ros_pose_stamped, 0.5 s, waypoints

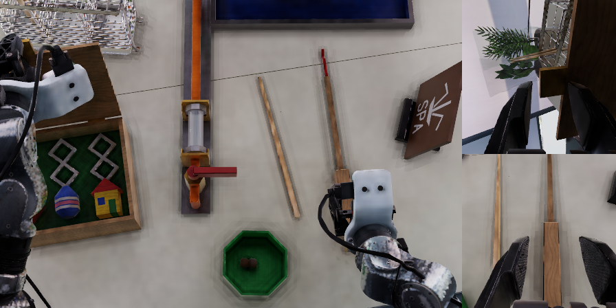R 281 -199 65, 79 -5 -61, -7 -100 0, 47. L 473 208 242, 90 0 -44, -44 -1 -90, 33. Camera 72 8 930, 32 -5 -95, -16 -99 0
right_pose: {position: {x: 0.2810, y: -0.1995, z: 0.0652}, orientation: {x: 0.897, y: -0.031, z: 0.442, w: 0.014}}
right_gripper: {position: 0.0472}
left_pose: {position: {x: 0.4727, y: 0.2078, z: 0.2415}, orientation: {x: -0.605, y: 0.595, z: -0.375, w: 0.373}}
left_gripper: {position: 0.0329}

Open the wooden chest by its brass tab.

right_pose: {position: {x: 0.2809, y: -0.1994, z: 0.0652}, orientation: {x: 0.897, y: -0.031, z: 0.442, w: 0.014}}
right_gripper: {position: 0.0475}
left_pose: {position: {x: 0.4753, y: 0.2052, z: 0.2542}, orientation: {x: -0.597, y: 0.592, z: -0.379, w: 0.386}}
left_gripper: {position: 0.0325}
